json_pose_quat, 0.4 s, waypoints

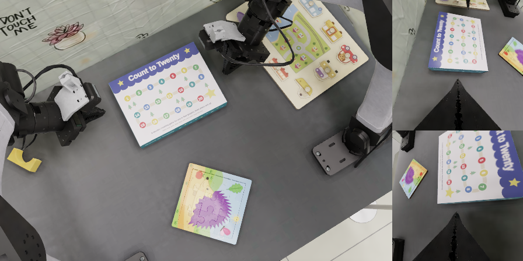R 275 -141 56, -24 60 -76, 92 -12 -38, 0. L 322 147 77, -13 -70 -70, -99 4 14, 0. Camera 66 62 801, 17 -10 -98, -50 -86 0
{"right": {"position": [0.275, -0.141, 0.056], "rotation": [0.331, -0.741, -0.577, -0.097], "gripper": 0.000}, "left": {"position": [0.322, 0.147, 0.077], "rotation": [0.320, 0.656, -0.648, 0.217], "gripper": 0.000}}

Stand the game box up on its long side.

{"right": {"position": [0.309, -0.142, 0.046], "rotation": [0.322, -0.688, -0.616, -0.208]}, "left": {"position": [0.318, 0.137, 0.046], "rotation": [0.330, 0.664, -0.640, 0.203]}}
